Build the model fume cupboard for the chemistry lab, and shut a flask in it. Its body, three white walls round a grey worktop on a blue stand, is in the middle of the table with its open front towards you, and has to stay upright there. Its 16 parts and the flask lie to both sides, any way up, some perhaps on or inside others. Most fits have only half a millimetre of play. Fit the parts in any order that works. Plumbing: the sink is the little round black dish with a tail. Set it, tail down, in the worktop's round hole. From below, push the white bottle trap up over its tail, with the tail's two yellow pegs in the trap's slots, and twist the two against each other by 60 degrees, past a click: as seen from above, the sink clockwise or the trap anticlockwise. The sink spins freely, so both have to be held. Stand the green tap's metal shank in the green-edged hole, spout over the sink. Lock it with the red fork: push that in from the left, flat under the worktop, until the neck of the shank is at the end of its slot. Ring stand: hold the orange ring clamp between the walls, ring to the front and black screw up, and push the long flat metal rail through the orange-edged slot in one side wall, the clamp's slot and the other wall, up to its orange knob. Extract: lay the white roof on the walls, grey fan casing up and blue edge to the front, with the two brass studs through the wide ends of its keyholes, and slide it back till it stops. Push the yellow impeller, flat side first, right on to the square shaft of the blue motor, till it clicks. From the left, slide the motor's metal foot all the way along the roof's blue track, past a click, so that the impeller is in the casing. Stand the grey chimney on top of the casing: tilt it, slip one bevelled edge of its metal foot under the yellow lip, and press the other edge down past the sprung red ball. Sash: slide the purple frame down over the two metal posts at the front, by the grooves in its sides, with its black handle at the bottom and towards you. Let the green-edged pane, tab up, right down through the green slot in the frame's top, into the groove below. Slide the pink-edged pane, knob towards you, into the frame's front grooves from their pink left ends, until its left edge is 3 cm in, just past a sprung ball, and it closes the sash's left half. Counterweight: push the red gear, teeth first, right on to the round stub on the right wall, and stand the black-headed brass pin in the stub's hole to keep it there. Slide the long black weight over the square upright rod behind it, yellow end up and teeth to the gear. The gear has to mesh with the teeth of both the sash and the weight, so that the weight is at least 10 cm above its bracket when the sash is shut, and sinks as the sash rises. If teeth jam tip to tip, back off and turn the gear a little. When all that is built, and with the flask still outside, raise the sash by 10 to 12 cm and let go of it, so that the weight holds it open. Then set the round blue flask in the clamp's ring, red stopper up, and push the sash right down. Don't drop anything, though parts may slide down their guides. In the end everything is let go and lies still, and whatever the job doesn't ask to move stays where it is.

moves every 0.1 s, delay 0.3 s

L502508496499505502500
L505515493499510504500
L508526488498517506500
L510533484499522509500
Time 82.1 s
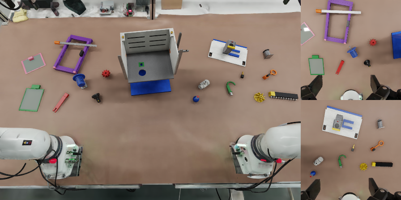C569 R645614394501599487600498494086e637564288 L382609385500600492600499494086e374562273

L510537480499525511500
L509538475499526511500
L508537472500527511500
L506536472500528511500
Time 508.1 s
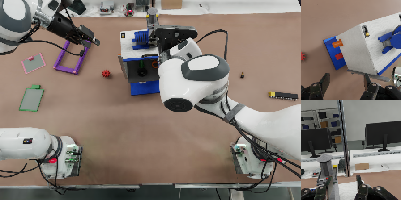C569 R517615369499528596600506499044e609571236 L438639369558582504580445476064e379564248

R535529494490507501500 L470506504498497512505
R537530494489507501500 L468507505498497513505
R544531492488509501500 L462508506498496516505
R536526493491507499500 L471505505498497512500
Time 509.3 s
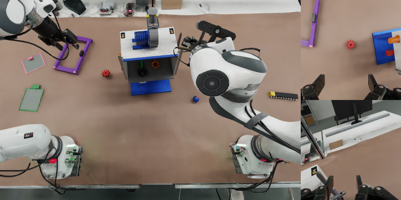C569 R551631366516556581594517469044e625569231 L406649371519598504598482495080e385564249

R540527490492507499500 L480507510497499508500
R541529489491507500500 L484506511497500507500
R547531488490508501500 L483507511497500507500
R538527490492506499500 L489506511497501506500
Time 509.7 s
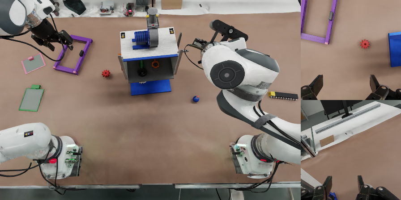C569 R561635365518563576590520462049e629569229 L398651372508600503600492500084e386564250

R540527489492506499506 L494504510497501503500
R541528488491507500506 L499502510497502502500
R547530487489508501506 L501501510498502501500
R539526489491506499500 L501501509498503501500
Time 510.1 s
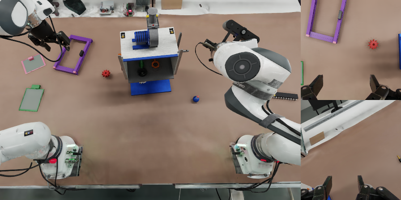C569 R573640363520570569585522452049e633570227 L392652372501600502600499502084e387564251

R539527488491506499500 L501501509498503500500
R541529487491506500500 L501502508498503500500
R546532486490507501500 L501502507
R538527488491505499500 L501501504
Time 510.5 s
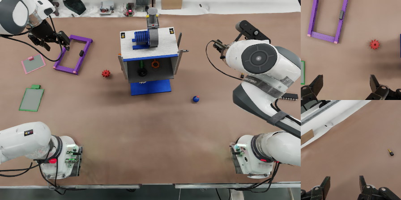C569 R582644362521575562580523445055e636571225 L392652373500600502600500502084e387564252

R539528488492506500500
R539529487491506500500
R544532486490508501500 L500498497
R537528488492505499500 L500498497
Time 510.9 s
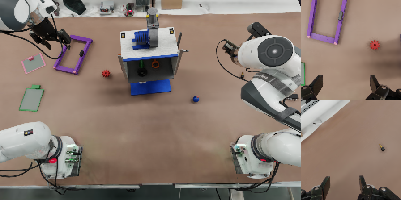C569 R594649360521581555573524436055e639572223 L393653375500600499600500501084e386563256

R538529488492506499505 L500499497
R540530488492506500505 L500499497
R545533488491508501505 L500499497
R539528490493506500500 L500499497
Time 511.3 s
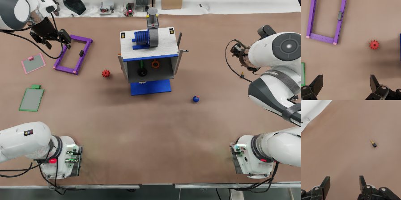C569 R604655359520586548567524430055e641573222 L393653375500600499600500500084e385563257

R540529490493506500500 L500499497
R540530490493506500500 L500499497
R545533490493507501500 L500499497
R537529491494506500500 L500500497
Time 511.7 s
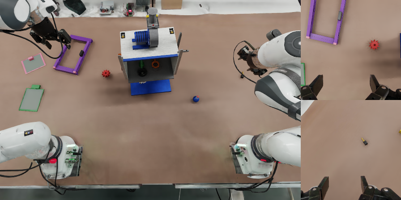C569 R614661357519589541559523423060e642574221 L393653375500600499600500500084e385563256

R538530491493506500500 L499501497
R539531490493506501500e494495508 L499502497
R543533489492507502500e493493512 L499502498
R536529491493505500500
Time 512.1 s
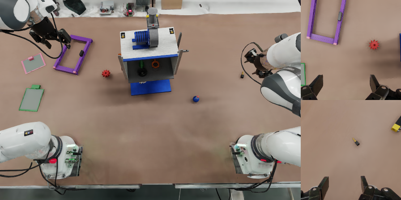C569 R624667355517592535552522417060e642574221 L393652375500600500600500500084e386563256

R538531491492506500500
R540533492492506499500
R545537491491507500500
R537533493491505499500
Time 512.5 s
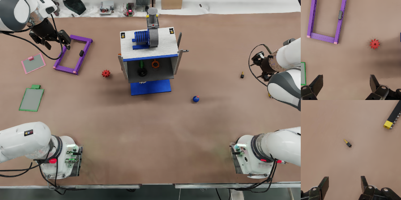C569 R633672354514594531544522413060e642573221 L392653374499600500600501500084e386563255

R539535493490506499500
R540537493490506499500
R546540493489507500500
R539536493490505498500
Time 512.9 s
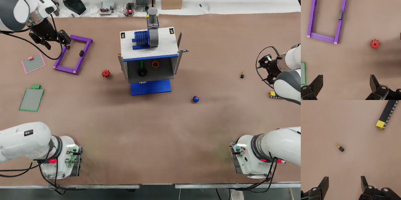C569 R643678352511596527534522409060e640572224 L392653374500600500600500500084e386563255

R541537492489506498500
R542537492489506498500
R547539492489507499500
R540534494490505498500
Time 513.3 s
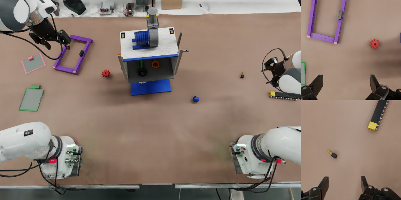C569 R653684351508597523525520405060e639569230 L392652374500600500600500500084e386563255

R542535493489505498500
R543536493488506498500
R548539492488507499500
R540535492489504499500
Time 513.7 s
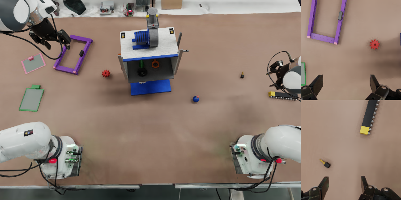C569 R663690349506598519515518403060e639566238 L392652374500600500600500500084e386563255

R541537491489504499500
R541538491488505500500
R544540490488507501500
R535536491489505501500
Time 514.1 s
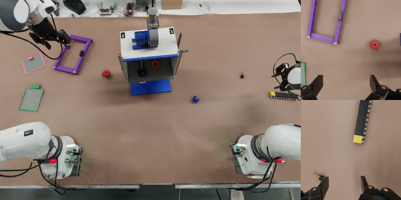C569 R672695349505599515506515401060e641563247 L392652375500600500600500500084e386563255

R535536492489505501500
R531535492490504501500
R529534492490503501500
R526532491490502501500
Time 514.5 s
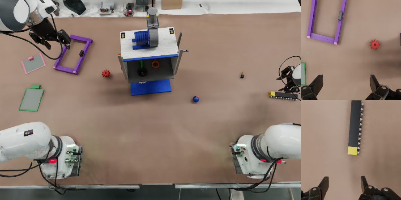C569 R683701347503599511497511401060e644562257 L392652375500600500600500500084e386563255

R521530492490501500500
R516528493491500500500
R512526493492500500500
R510524493492499500500
